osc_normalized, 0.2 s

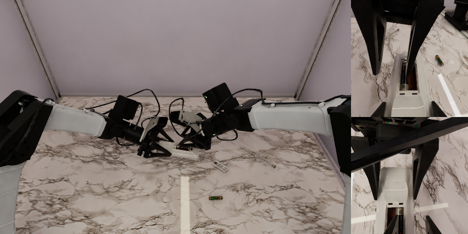R 346 -25 130, 21 71 -68, 98 -15 14, 32. L 334 22 104, -13 -92 -38, -99 13 1, 51. Camera -170 -6 676, 75 1 -66, 1 -100 0

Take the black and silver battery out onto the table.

[-0.003, 0.000, -0.001, 0.005, 0.000, 0.002, 0.32, 0.000, 0.000, -0.002, 0.000, 0.000, 0.000, 0.80]
